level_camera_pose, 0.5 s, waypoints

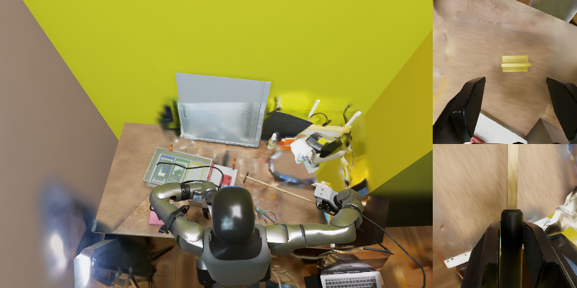R 411 1059 314, -26 96 12, 44 1 90, 18. L -30 1101 285, 11 93 -34, -95 0 -31, 60. Camera 1156, -2 87 50, 100 2 0
R603765328474596512544501590018 L493775321511593466405500469060

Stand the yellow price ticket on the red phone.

R603765328474596512544501590000 L493781318512593465405500468060
